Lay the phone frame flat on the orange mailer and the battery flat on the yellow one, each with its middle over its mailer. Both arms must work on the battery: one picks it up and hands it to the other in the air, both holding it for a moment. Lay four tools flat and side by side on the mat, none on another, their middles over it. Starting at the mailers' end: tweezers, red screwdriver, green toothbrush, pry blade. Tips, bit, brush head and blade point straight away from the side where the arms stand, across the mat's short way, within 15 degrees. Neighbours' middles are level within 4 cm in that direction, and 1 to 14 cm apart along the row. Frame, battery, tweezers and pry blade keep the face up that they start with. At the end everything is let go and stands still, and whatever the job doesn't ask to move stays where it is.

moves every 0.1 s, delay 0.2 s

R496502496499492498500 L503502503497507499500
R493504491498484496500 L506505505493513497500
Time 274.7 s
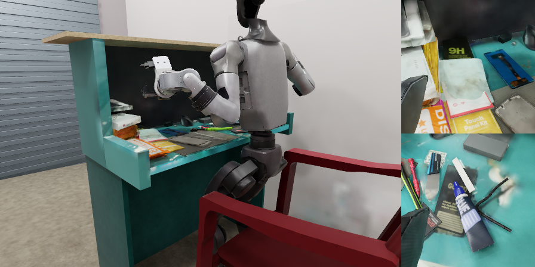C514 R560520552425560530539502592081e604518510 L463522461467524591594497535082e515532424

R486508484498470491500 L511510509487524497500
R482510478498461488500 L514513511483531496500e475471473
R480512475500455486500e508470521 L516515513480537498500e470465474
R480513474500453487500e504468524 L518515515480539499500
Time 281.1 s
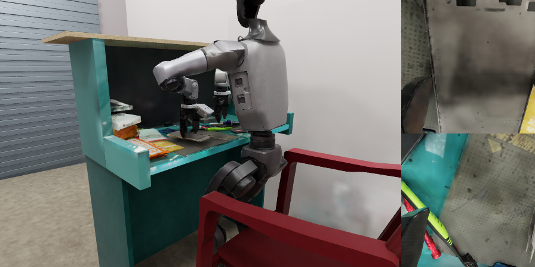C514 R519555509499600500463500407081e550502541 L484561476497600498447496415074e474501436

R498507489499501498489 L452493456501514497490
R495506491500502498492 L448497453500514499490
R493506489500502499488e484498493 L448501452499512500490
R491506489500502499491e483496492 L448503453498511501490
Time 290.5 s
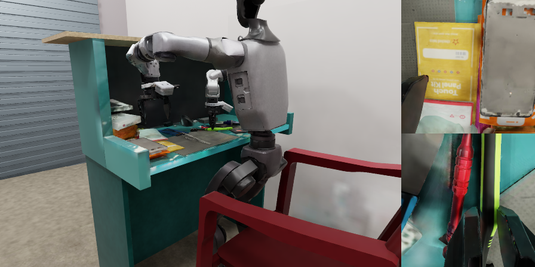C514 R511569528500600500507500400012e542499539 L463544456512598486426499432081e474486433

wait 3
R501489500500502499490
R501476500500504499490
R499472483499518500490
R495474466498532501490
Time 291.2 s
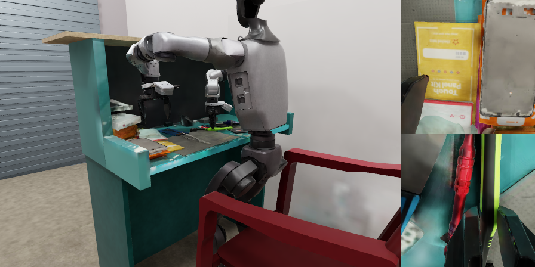C514 R512566528501600502506502400011e542498539 L463544456512598486426499432081e474486433

R493485451497542501490
R494493450497546500490
R495501453498545500490
R494505457498542500490
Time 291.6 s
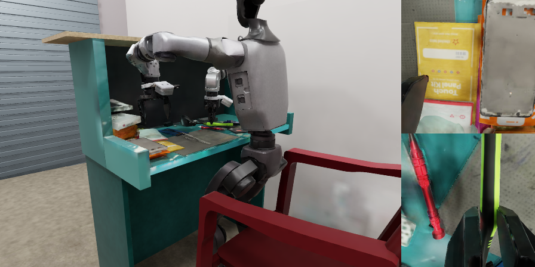C514 R510561515500600502465502406011e542499538 L463544456512598486426499432081e474486433

R494511473499529500490
R495515488500517501490
R497514500501507501490
R499512501
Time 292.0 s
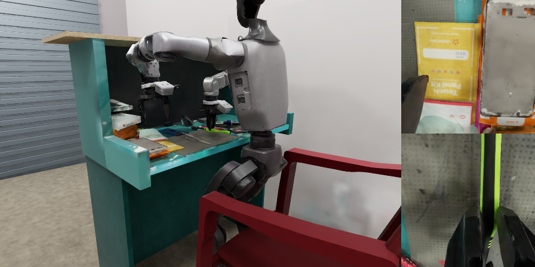C514 R509565503501600500433501425011e541507535 L463544456512598486426499432081e474486433

R499506500
R499502498
R499500497499500500515
R499500498499500500515
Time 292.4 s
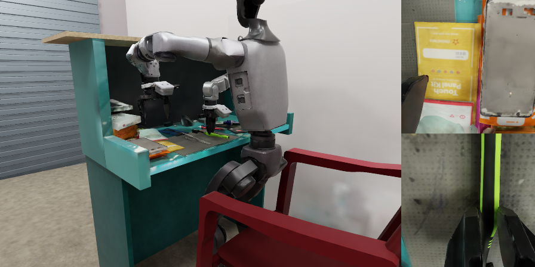C514 R509568504501600501431501427011e541509534 L463544456512598486426499432081e474486433

R500500498499500500511
R500499498
R500499498
R500499498
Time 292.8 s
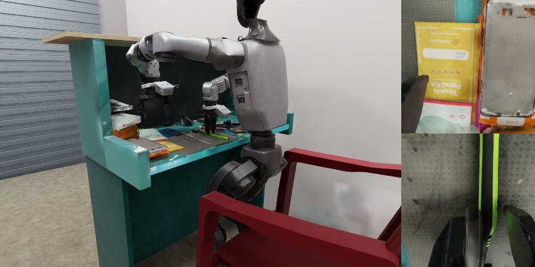C514 R508569504501600501431501427025e541509533 L463544456512598486426499432081e474486433

hold
hold
hold
hold
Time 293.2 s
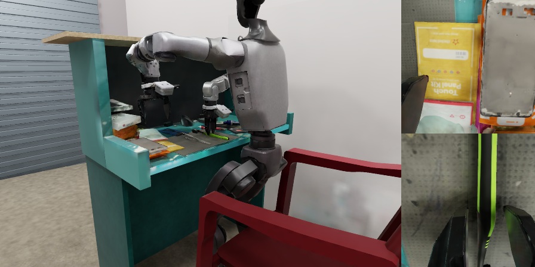C514 R508569504501600501432501427025e541508534 L463544456512598486426499432081e474486433

hold
R500488500497500497500
R501476500494500493500
R503472504488513489500
R504475509485526487500
R504483512483537489500
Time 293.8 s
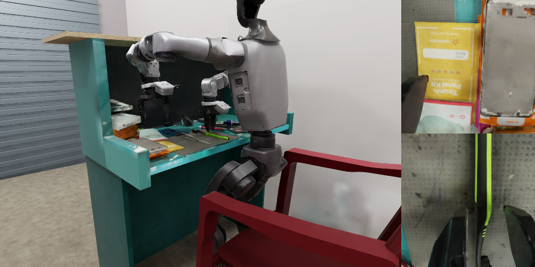C514 R509563504507600494429500429025e542507535 L463544456512598486426499432081e474486433

R503488512483540491500e520494513
R502493513483542493500e524497513
R501495513483542495500
R501496514484543498500
